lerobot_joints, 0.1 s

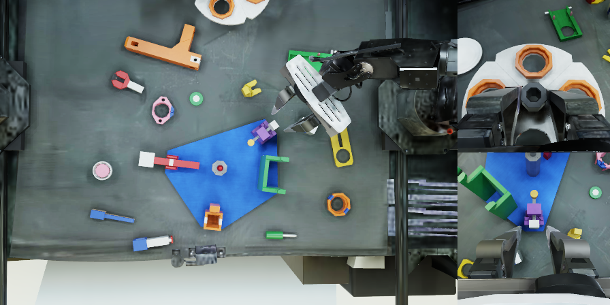R joints -9 -14 48 36 39 109, -35 -146 104, -31 40 -87, 79 61 0, 36. L joints 38 30 -3 -55 47 92, 241 -42 103, -23 -70 -68, -94 35 -4, 26. Camera -122 0 852, 3 -6 -100, 0 -100 6
{"right_j1.pos": -9.1, "right_j2.pos": -14.0, "right_j3.pos": 48.0, "right_j4.pos": 35.9, "right_j5.pos": 38.6, "right_j6.pos": 109.4, "right_grip.pos": 56, "left_j1.pos": 38.2, "left_j2.pos": 29.8, "left_j3.pos": -2.6, "left_j4.pos": -55.3, "left_j5.pos": 46.7, "left_j6.pos": 92.1, "left_grip.pos": 41}

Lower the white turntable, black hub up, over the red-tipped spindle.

{"right_j1.pos": -9.1, "right_j2.pos": -14.0, "right_j3.pos": 48.0, "right_j4.pos": 35.9, "right_j5.pos": 38.6, "right_j6.pos": 109.4, "right_grip.pos": 58, "left_j1.pos": 34.2, "left_j2.pos": 25.7, "left_j3.pos": -6.3, "left_j4.pos": -54.3, "left_j5.pos": 51.6, "left_j6.pos": 92.8, "left_grip.pos": 0}
